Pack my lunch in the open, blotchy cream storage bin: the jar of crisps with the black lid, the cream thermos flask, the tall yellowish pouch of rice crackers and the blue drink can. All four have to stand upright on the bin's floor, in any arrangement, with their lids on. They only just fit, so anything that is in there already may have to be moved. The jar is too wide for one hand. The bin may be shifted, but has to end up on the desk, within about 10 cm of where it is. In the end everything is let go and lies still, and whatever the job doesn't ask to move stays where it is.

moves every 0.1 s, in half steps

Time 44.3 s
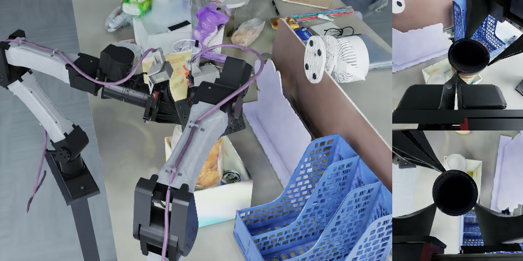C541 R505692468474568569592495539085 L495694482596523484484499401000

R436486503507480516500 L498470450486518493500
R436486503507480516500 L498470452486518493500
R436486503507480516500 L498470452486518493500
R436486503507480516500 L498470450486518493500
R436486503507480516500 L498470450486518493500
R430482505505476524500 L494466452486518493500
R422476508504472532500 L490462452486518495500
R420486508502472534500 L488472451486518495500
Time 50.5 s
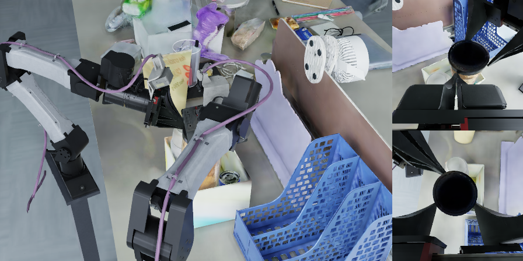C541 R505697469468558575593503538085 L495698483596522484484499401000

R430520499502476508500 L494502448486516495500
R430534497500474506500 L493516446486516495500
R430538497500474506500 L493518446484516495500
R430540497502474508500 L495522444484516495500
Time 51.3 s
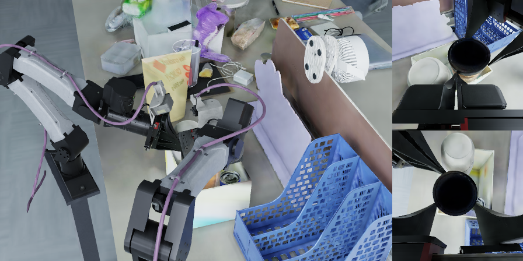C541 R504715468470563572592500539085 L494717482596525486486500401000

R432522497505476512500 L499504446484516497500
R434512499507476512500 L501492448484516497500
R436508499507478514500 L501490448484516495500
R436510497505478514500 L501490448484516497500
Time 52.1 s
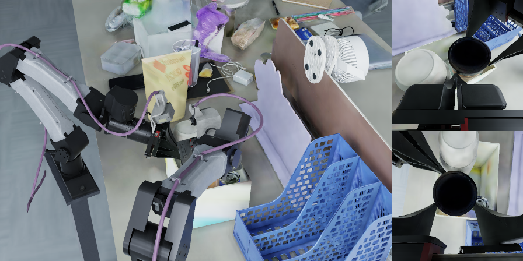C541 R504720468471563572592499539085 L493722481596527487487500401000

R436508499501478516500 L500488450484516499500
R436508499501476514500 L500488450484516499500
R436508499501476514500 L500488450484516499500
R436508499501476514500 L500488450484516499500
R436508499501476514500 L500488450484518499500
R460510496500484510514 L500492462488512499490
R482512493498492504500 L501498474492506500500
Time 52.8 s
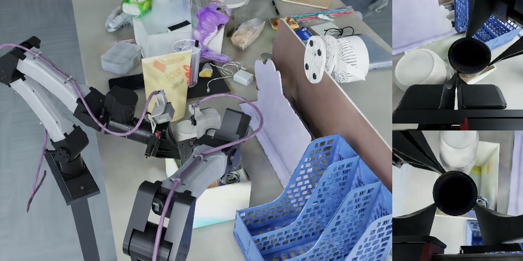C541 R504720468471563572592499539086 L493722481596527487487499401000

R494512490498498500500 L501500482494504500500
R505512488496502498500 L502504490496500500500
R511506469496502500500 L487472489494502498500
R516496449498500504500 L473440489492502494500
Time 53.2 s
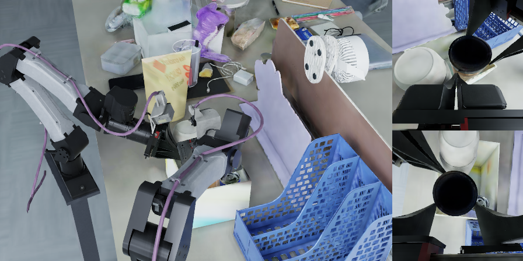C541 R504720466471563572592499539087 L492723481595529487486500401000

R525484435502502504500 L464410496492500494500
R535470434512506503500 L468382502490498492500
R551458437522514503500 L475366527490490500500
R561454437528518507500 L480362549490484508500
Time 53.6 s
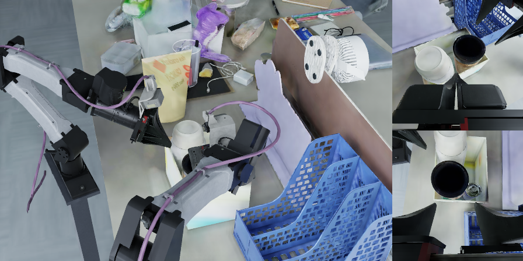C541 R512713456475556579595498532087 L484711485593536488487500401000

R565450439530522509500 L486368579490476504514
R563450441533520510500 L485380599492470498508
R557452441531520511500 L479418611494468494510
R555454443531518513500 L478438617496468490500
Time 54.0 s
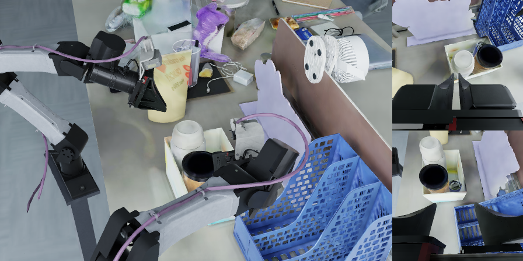C541 R526703447487539591598493517087 L480698504592539507509498400010

R538466454525514515500 L474454621500468490511
R524478465517510515500 L474458619502470492508
R503496478509504516500 L474458617504474490512
R497504488503502512500 L476456615505476488508
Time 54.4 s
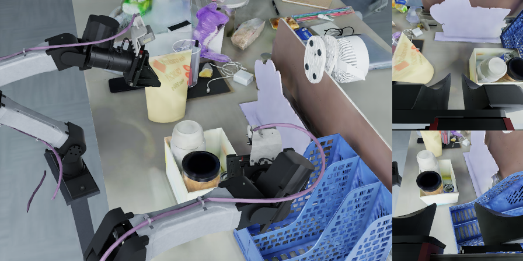C541 R532698443491528596599495511087 L474695529588537531534497406025

R494510492498502510500 L459480600507486486511
R498512492498502506500 L444498587507494484507
R500512492498504506500 L427522566507506484509
R500512492496504506500 L424528546509518482506
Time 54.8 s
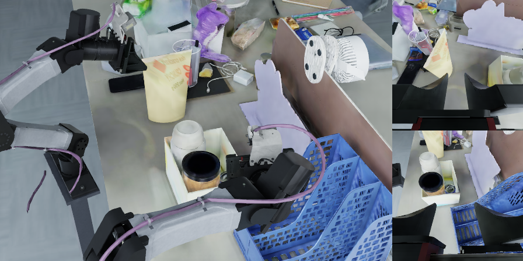C541 R531698443490527596599496512087 L460696550583529548551497414037

R500514492496504504500 L444526549511528475509
R500512492496504504500 L463528556513534473506
R500512492496504504500 L485530563509534476508
R500512492496504504500 L497536566501530476505
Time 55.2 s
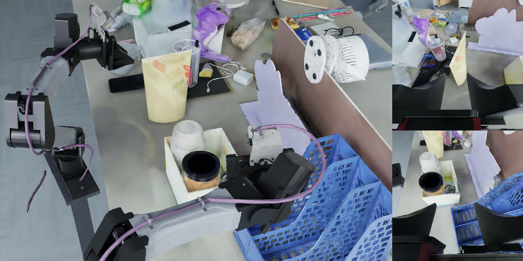C541 R531698443490527596599496512087 L450699566587512547548502412048

R500512492496504504500 L504530550497524480505
R500512492496504504500 L504528534489516484500
R502512494496504504500 L504520510485512489500
R502510496 L506508500488508493500
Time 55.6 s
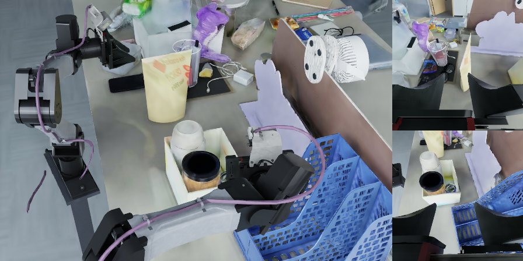C541 R531698442490527596599497511087 L450702573591506541541500409051

R502508498 L506506494490506494500
R504508498 L504504498492504496500
R504508498 L504506498492502496500
R504508498 L502508500492502498500
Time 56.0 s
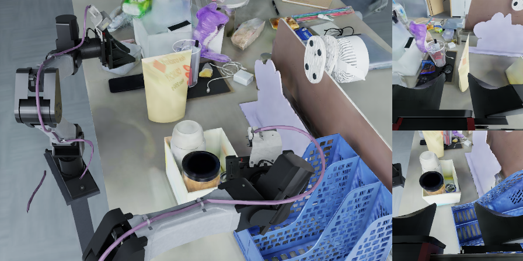C541 R531698442490527596599497511087 L451702573592506540540499408051

R502508498 L502508500492500498500
R502508498 L502506500492500498500
R504506498 L502506500492500498500
R504504498 L502506502494500498500
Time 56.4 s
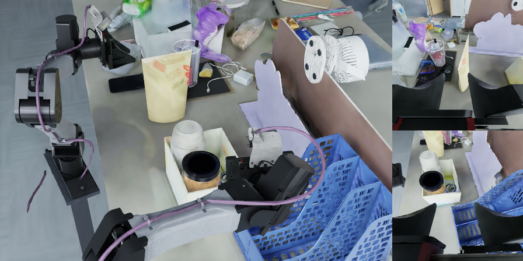C541 R531699442490528596599498511087 L451702573592506540540498408051

R504504498 L502506502494500498500
R502502500 L502506502494500498500
R502504500 L502506502494500498500
L502506502494500498500
L502506502494500498500
R502502500 L502506502494500498500
L502506502494500498500
L502504500
hold
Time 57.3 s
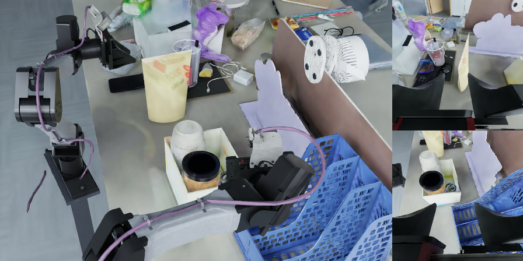C541 R531699442490528596599498511087 L451703573592506540540496408051

hold
hold
hold
hold
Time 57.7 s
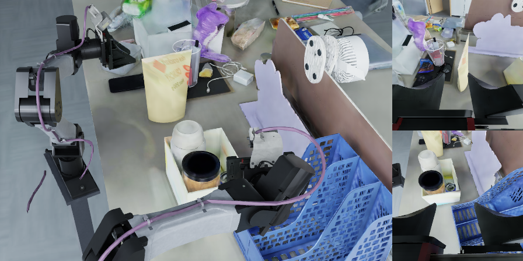C541 R531699442491528595599498510087 L451703573592506540540495408051

hold
L516510505
L532520508500496500500
L553536509496494500491
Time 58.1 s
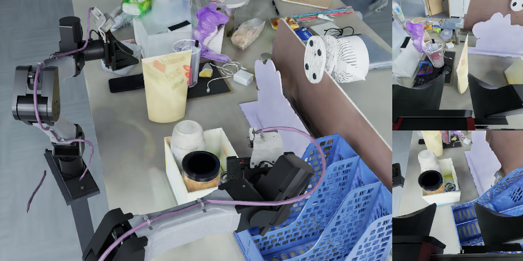C541 R531699442491528595599498510087 L454704572592505538538497408050

L559542513494492500491
L553538519494490500491
L545532524494488500500
L537522524496488500495
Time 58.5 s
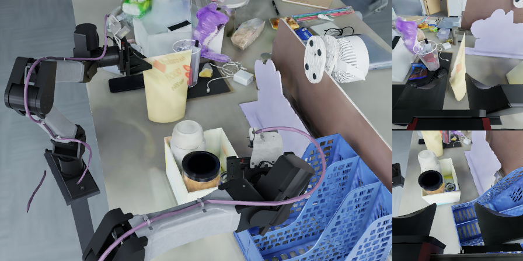C541 R531699442491529595599498510087 L464710573592505538538496408039

L533516522496490500500
L519510517498490500500
L509504512498492500500
L502500508500494500463
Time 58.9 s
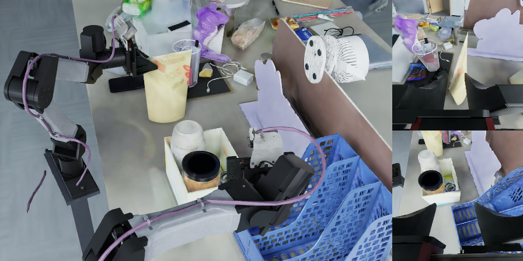C541 R531699442491529595599498510087 L467712575591506540541495409026

L502500506500496500463
L502500504500498500484
L502500504500498502495
hold
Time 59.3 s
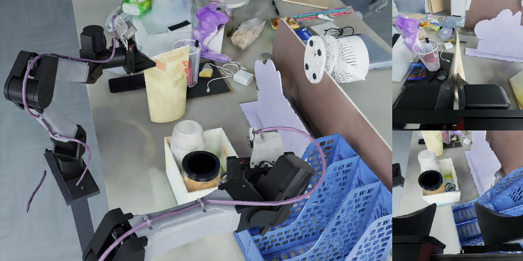C541 R531699442491528595599498510087 L467712576591506541542494409003

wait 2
L506456500506500500498
L510414498512500497498
L519382489516506495498
L529352485524510491498
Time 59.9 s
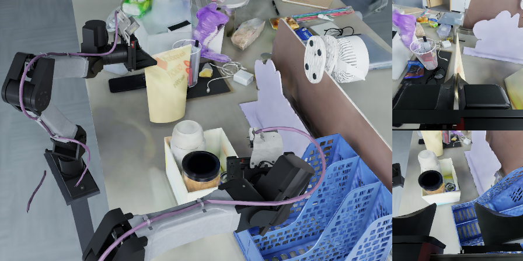C541 R531699442491528595599498510087 L469707574591510540541491409003

L555338471526524491498
L576346458522534491498
L590354448518542493498
L593362445516546493498
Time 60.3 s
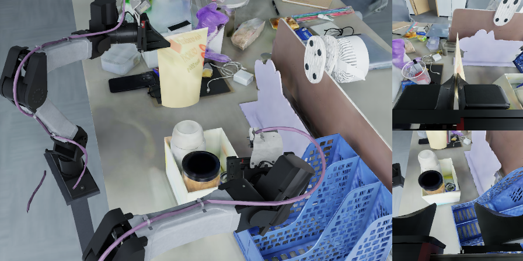C541 R531699442491528595599498510087 L482689568597508524525493403003

L593364437516548493498
L593360431518550491498
L588370418516554489498
L582384408516558489498
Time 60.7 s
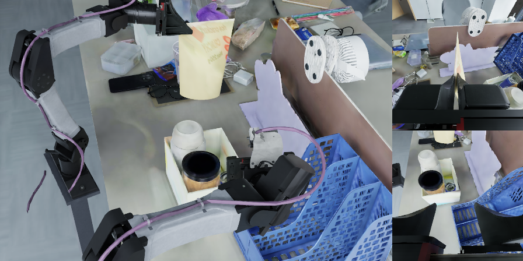C541 R531699442491528595599498510087 L498674558600507499499493400003

L571408392514560491498
L564422383514562489498
L554436375512562489498
L548444374511562487498
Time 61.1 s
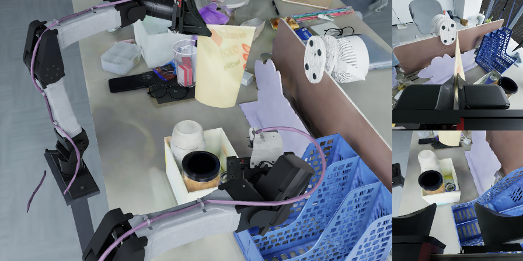C541 R531699442491528595599498510087 L511667540595507469469493405003

L538452376509562488498
L532454376509562488498
L521458387507560488498
L513460397509556486498
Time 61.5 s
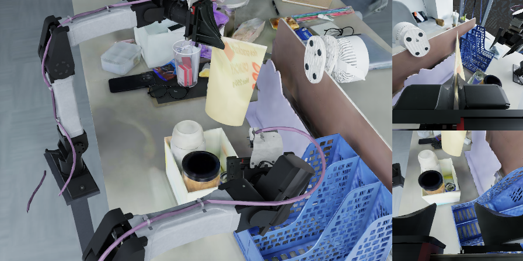C541 R531699442491528595599498510087 L518666522581507442443492418003

L503462406507554486498
L498464410507554486498
L494472414507552486498
L492480420505550484498
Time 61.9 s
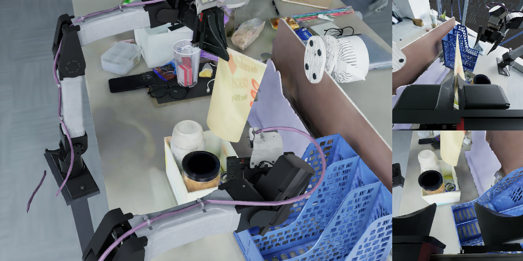C541 R531699442491528595599498510087 L520667508565508424425491434003

L487498445505538484498
L484510465503524486498
L483502483503516486498
L483496487502512490498
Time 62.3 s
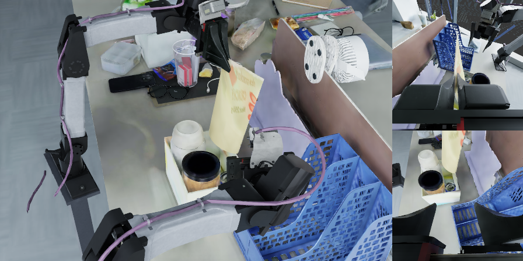C541 R531699442491528595599498510087 L521671504558508419419492442003

L481480485502510490498
L481478487502510490498
L481478487502510490498
L481478487502510490498
L481478487502510490498
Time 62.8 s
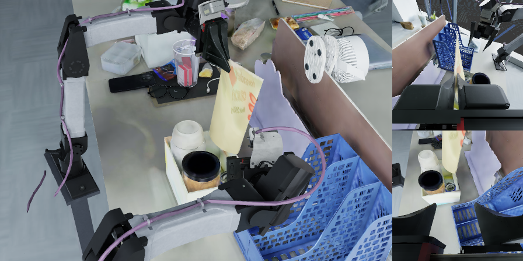C541 R531699442491529595599498510087 L521671504558507419419493442003

L481478487502508490498
L481478487502508490498
L481478487502508490498
L481474487502508490498
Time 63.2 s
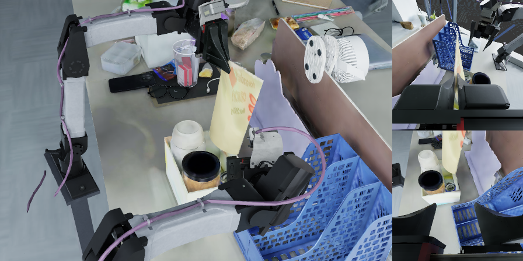C541 R531699442491528595599498510087 L521672504558507419419493442003

L481472487502508490498
L481472487502508490498
L481472487502508490498
L481472487502508490498
L481472487502508490498
L481474487502508490498
L483476489502506492498
L486478491502504494498
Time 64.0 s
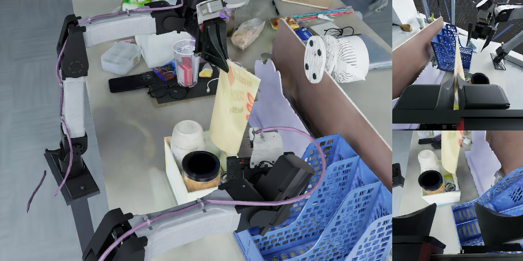C541 R531699442491529595599498510087 L520670503556506417417494444003

L490484494502504494498
L492486496
L492486496
L494486496
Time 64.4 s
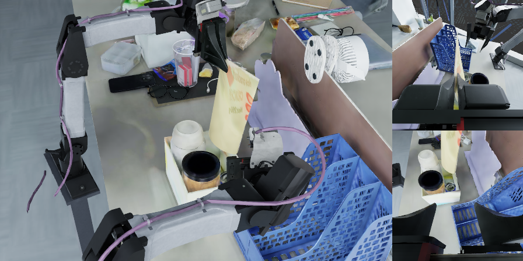C541 R531699442491529595599498510087 L519670503555506416417495445003

L494488498
L494488498
L492486492502504494498
L487484489504508494498
L487492487504510494498
L493494488504512490498
L500500492503512488498
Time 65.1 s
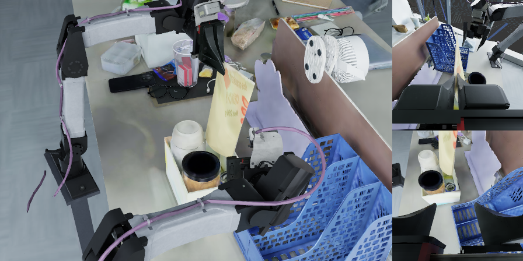C541 R531699442491529595599498510087 L517671501551506414415495448003

L500508492502512494498
L489508486502510494498
L479506485502510492498
L481514489502506494498
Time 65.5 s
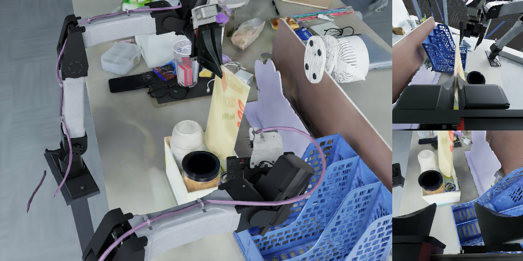C541 R531699442491529595599498510087 L516673499548506413413497452003

L482518493502504494498
L484520495
L488526497
L492534504
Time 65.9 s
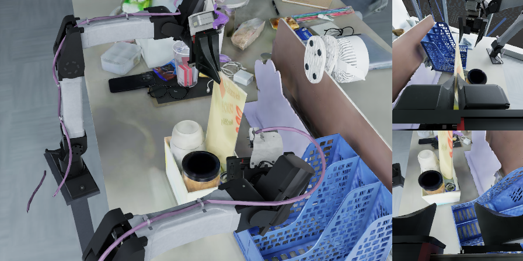C541 R531699442491529595599498510087 L515677499548506412412500452003

L497540512496502504498
L501546518494502506498
L507556520492502508498
L507548520492500508498
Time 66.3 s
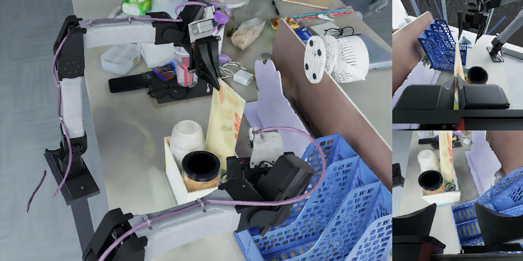C541 R531699442491529595599498510087 L515682499547506412412500453003

L507538518492500508498
L505526516494500510498
L505520514494500510498
L507514516496500506498
